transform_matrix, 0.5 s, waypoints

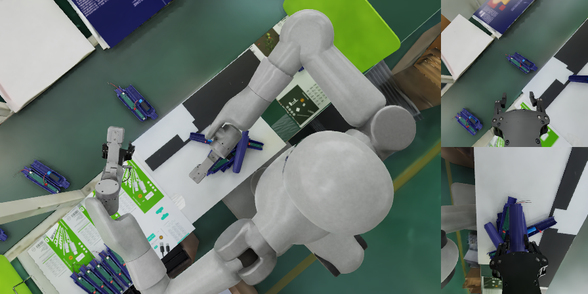R 234 101 100, -2 10 -99, 98 19 0, 36. L 461 342 209, 56 -29 -78, -67 -71 -22, 59. Camera 187 141 1274, 5 -4 -100, -64 -77 0
right matrix: -0.185 0.983 -0.018 0.234 0.978 0.185 0.099 0.101 0.101 0.001 -0.995 0.100; gripper: 0.036
left matrix: 0.484 -0.674 0.558 0.461 -0.644 -0.706 -0.294 0.342 0.593 -0.217 -0.776 0.209; gripper: 0.059

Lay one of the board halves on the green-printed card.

right matrix: -0.183 0.982 -0.037 0.235 0.972 0.187 0.141 0.101 0.145 -0.010 -0.989 0.113; gripper: 0.000
left matrix: 0.463 -0.682 0.566 0.454 -0.618 -0.706 -0.346 0.335 0.636 -0.189 -0.748 0.209; gripper: 0.058
